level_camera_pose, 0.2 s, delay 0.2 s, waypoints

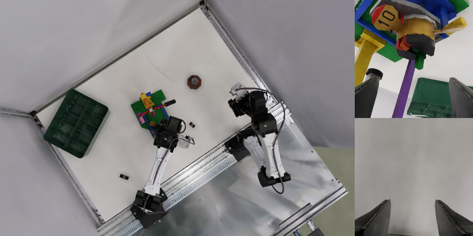R 273 1206 166, -42 75 51, 77 0 64, 49. L -83 1265 36, -9 98 16, -31 13 -94, 73. Camera 1425, 0 100 8, 100 0 0
R568801292458575551577500564049 L479816259491598516469513406073

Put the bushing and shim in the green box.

R568802292458575551577500564049 L479822260491598516468513406074
